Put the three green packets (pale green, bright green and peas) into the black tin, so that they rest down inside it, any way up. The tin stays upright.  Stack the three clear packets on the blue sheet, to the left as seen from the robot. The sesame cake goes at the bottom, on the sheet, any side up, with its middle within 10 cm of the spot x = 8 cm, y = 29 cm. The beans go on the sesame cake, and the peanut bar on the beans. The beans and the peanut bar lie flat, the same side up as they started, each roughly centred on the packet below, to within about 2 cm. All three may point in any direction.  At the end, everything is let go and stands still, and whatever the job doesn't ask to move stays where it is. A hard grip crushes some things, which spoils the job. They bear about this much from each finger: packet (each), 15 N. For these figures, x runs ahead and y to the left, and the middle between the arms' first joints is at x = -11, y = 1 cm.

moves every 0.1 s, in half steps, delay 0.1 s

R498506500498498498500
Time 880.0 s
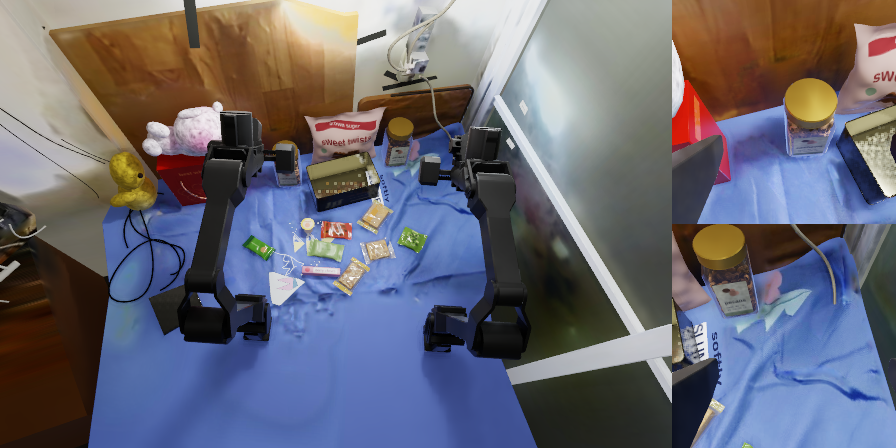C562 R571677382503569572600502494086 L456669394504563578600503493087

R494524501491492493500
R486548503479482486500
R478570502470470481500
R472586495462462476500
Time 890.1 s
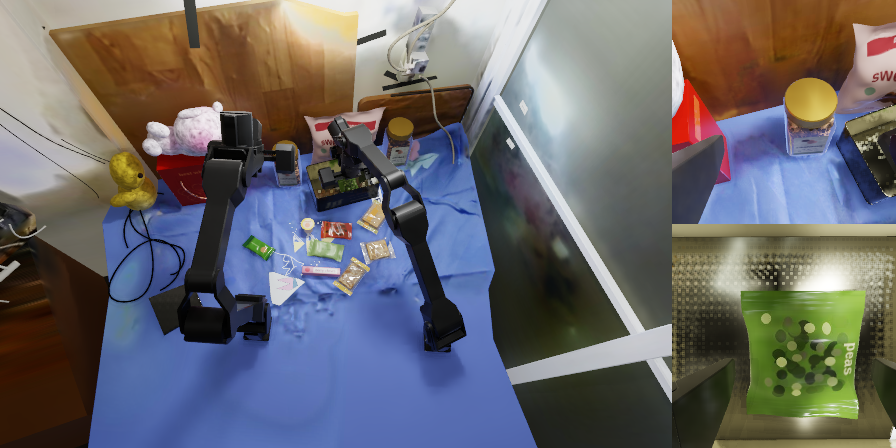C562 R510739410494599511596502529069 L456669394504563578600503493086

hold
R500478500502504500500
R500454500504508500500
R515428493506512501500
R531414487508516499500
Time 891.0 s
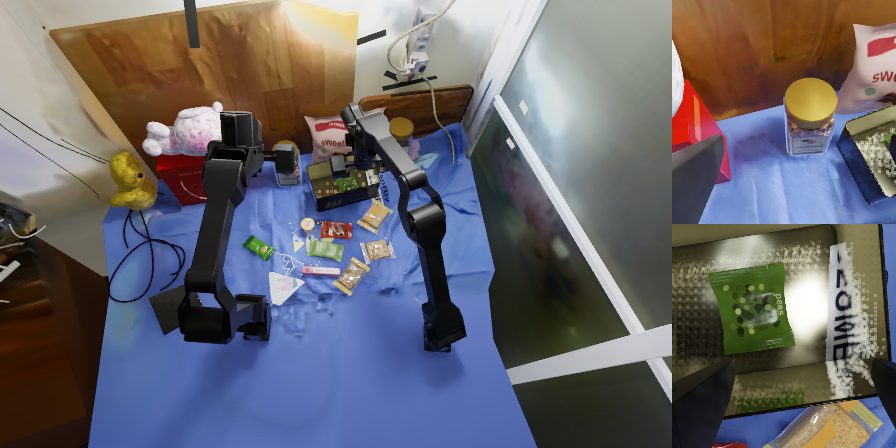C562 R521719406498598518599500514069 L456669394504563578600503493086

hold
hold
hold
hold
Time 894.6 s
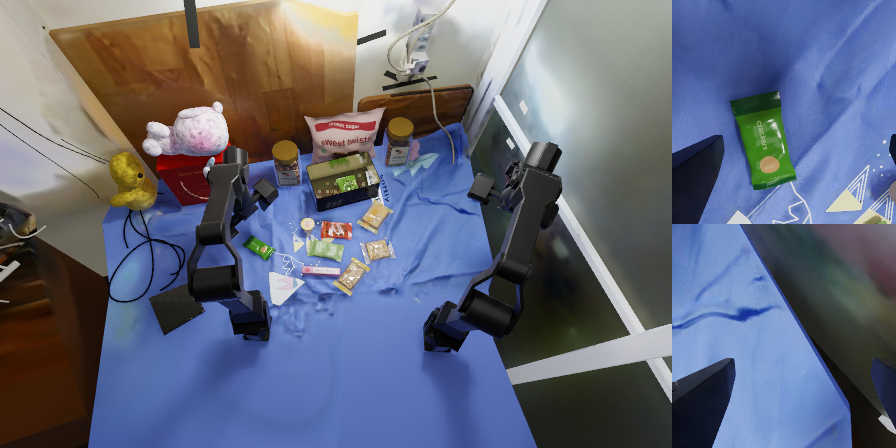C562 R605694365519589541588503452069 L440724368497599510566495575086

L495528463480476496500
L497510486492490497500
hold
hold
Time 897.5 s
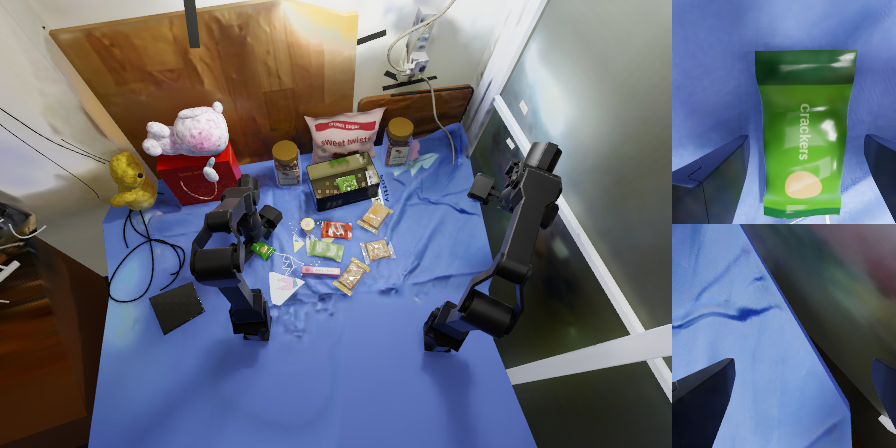C562 R605694365519589541588503452069 L443745359498600497555503584059

L500508498
L500500500
L500500500
L502500500
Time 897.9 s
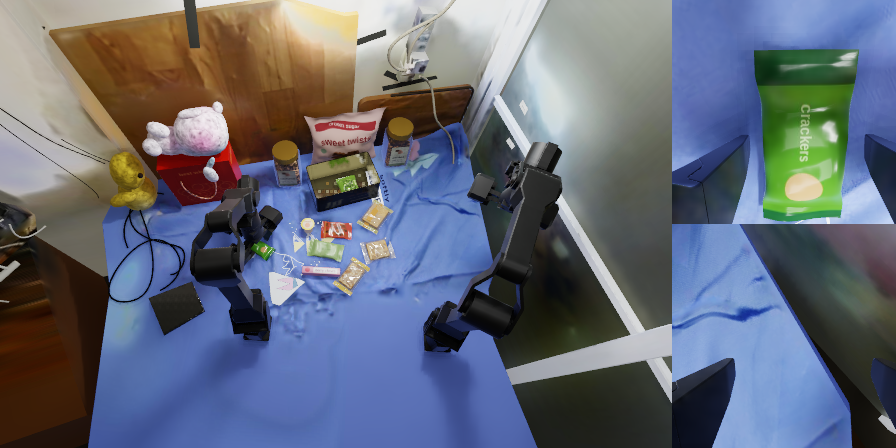C562 R605694365519589541588503452069 L443745359498600497555503584059

L500498500
L498496498
hold
hold
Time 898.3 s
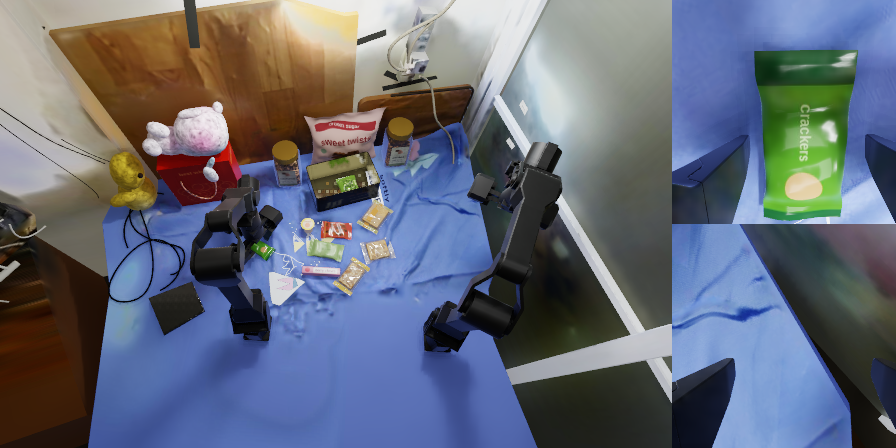C562 R605694365519589541588503452069 L443745358498600497555504584059

hold
hold
L500500500502500500475
L500500500502500500475
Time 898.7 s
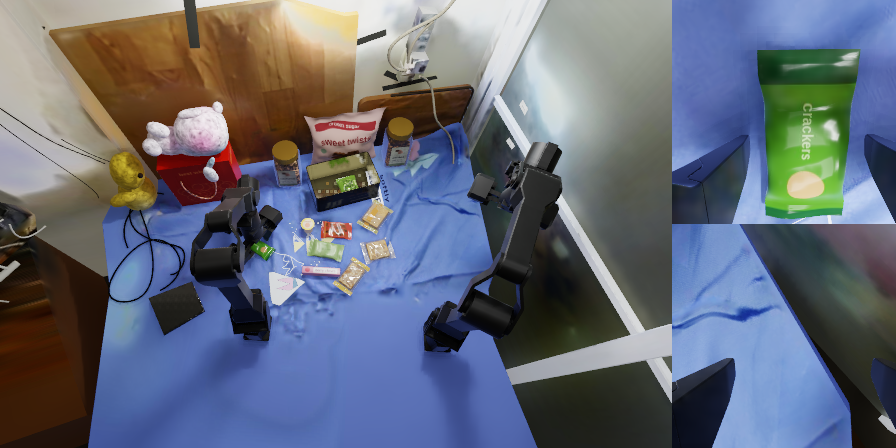C562 R605694365519589541588503452069 L443745358498600497555503584053

L500500500500500500487
hold
hold
hold
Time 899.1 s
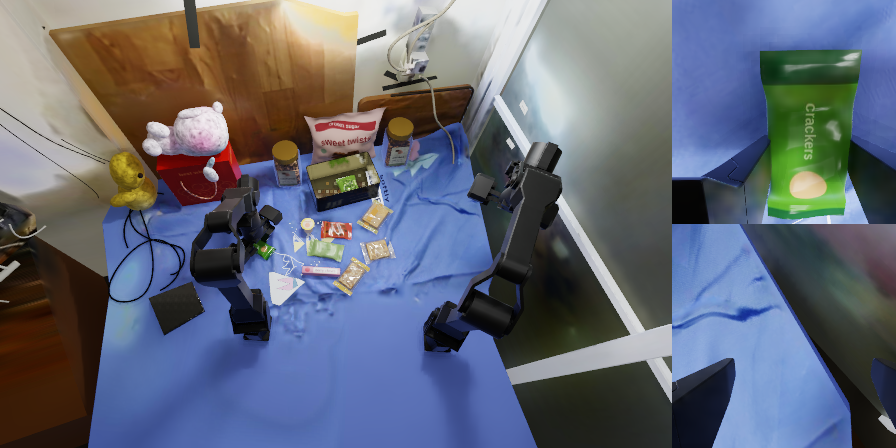C562 R605694365519589541588503452069 L442745359498600498555503584035

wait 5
L504476502
L507452507502502500500
L531436531506512503500
L555432553508520505500
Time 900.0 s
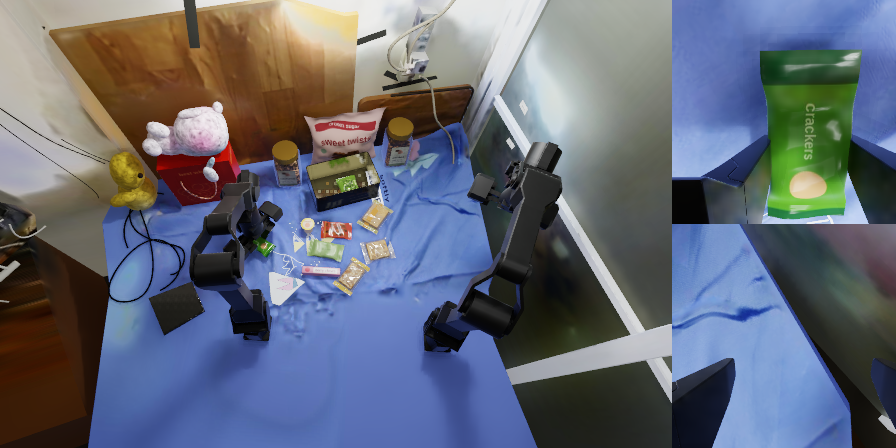C562 R605694365519589541588503452069 L444739360498600498556503583035

L570432567510524505500
L570438565508524505500
L570440565508524505500
L572438567508524505500
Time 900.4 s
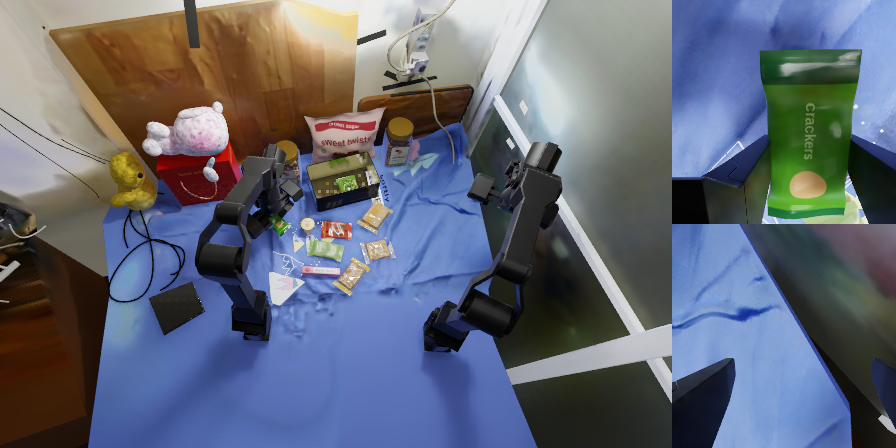C562 R605694365519589541588503452069 L457726373495600504569500572035

L570436567508522505500
L570438567508522505500
L543464538504514502500
L515488511
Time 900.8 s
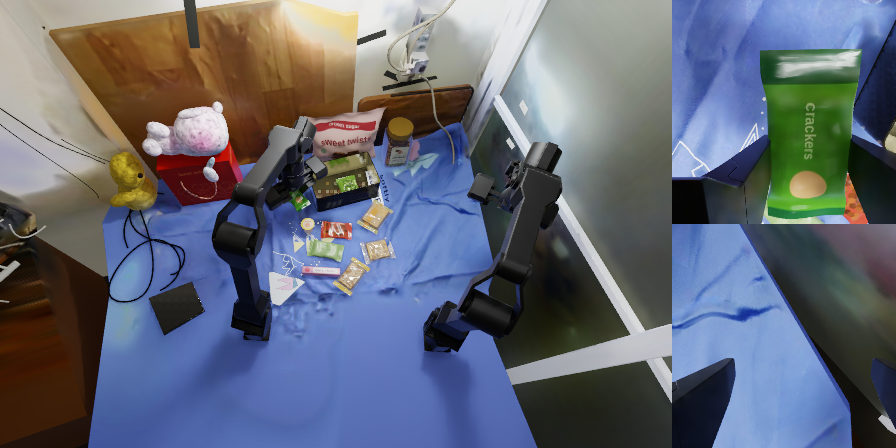C562 R605694365519589541588503452069 L471715386493599510579500561035

hold
hold
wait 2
L505498509502502502500
L518494524504508502500
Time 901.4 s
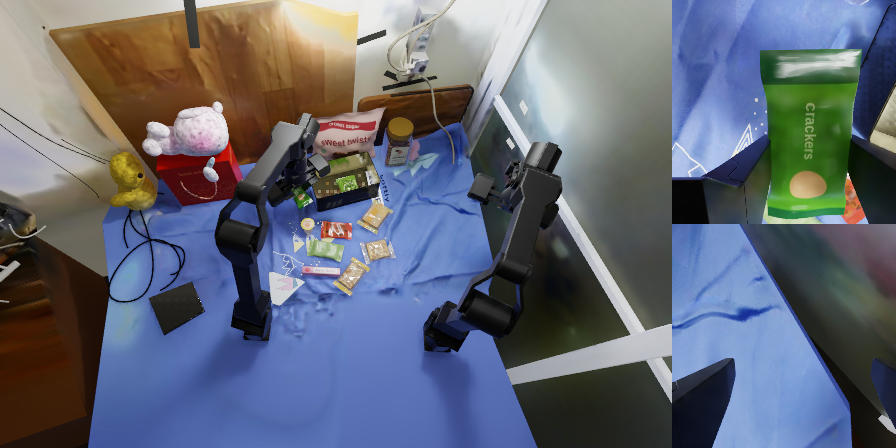C562 R605694365519589541588503452069 L472714387493599510580500560035

L536492546506516503500
L552490563508524505500
L566490570509528507500
L572494569509528507500
